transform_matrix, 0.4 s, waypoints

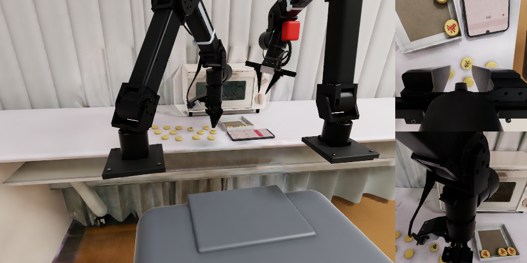R 283 -171 160, -11 27 -96, -52 -83 -17, 22. L 313 -5 36, 1 -1 -100, -99 16 -1, 39. Camera -470 174 352, 91 -14 -40, -15 -99 0
right matrix: 0.844 -0.524 -0.114 0.283 -0.481 -0.834 0.268 -0.171 -0.236 -0.172 -0.957 0.160; gripper: 0.022
left matrix: -0.157 -0.988 0.006 0.313 -0.988 0.157 -0.009 -0.005 0.008 -0.007 -1.000 0.036; gripper: 0.039

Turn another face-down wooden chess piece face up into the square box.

right matrix: 0.844 -0.524 -0.114 0.283 -0.482 -0.834 0.268 -0.171 -0.235 -0.171 -0.957 0.160; gripper: 0.023
left matrix: -0.159 -0.987 -0.003 0.347 -0.987 0.159 -0.003 0.015 0.004 0.002 -1.000 0.027; gripper: 0.040
